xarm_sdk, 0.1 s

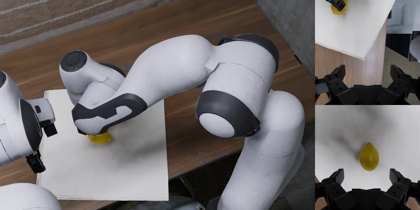R 430 56 141, 1 -2 -100, -70 71 -3, 85. L 319 241 287, -6 0 -100, -100 1 6, 85. Camera -180 127 1252, 45 -22 -87, -44 -90 0
right.set_servo_cartesian([430.0, 56.0, 140.8, -178.5, -0.3, -135.6])
right.set_gripper_position(849)
left.set_servo_cartesian([318.8, 241.3, 286.9, 176.7, 0.0, -90.5])
left.set_gripper_position(849)

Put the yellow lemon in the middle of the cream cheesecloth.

right.set_servo_cartesian([423.9, 55.9, 143.8, -180.0, -0.3, -135.0])
right.set_gripper_position(850)
